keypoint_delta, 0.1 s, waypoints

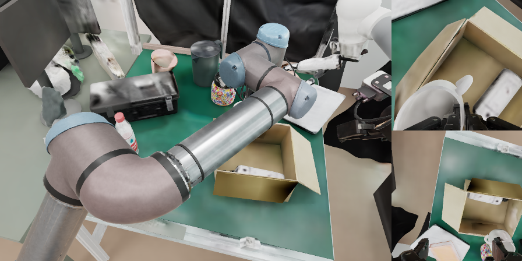R 356 459 374, -1 87 49, -100 0 -1, 87. L 190 661 607, 0 100 0, 47 0 -88, 7. Camera 892, 0 76 65, 100 0 0

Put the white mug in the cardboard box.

R500500500504500500496500500 L498521503495500506502500494
